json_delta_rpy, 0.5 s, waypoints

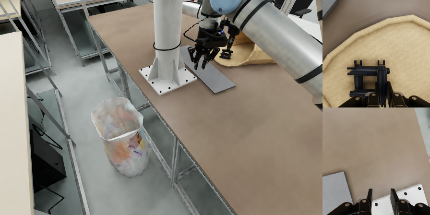R -7 -241 201, -7 -1 -100, -93 36 7, 33. L 447 -41 49, 0 0 -100, 81 58 0, 15. Camera -474 -682 634, 34 57 -75, 85 -52 -2

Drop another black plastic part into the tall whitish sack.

{"right": {"rotation": {"roll": 0.1, "pitch": 0.0, "yaw": 0.0}, "grip": 0.37}, "left": {"position": {"x": -2.1, "y": 1.1, "z": 17.6}, "grip": 0.00}}
